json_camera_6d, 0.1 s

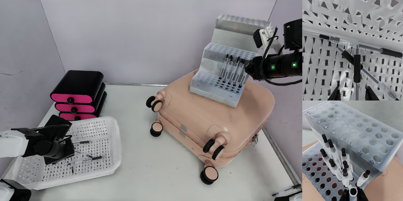R 327 -103 588, -16 -10 98, 98 -10 15, 9. L -341 217 725, -5 40 92, 91 -37 21, 30. Camera 685, 2 -76 -65
{"right": {"position": [0.327, -0.103, 0.588], "rotation": [-0.084, -0.990, -0.110, 0.983, -0.100, 0.152], "gripper": 0.009}, "left": {"position": [-0.341, 0.217, 0.725], "rotation": [-0.418, -0.842, 0.340, 0.907, -0.366, 0.207], "gripper": 0.030}}

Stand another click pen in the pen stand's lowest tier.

{"right": {"position": [0.326, -0.101, 0.591], "rotation": [-0.088, -0.991, -0.098, 0.983, -0.102, 0.150], "gripper": 0.000}, "left": {"position": [-0.338, 0.218, 0.737], "rotation": [-0.434, -0.836, 0.337, 0.900, -0.386, 0.200], "gripper": 0.031}}
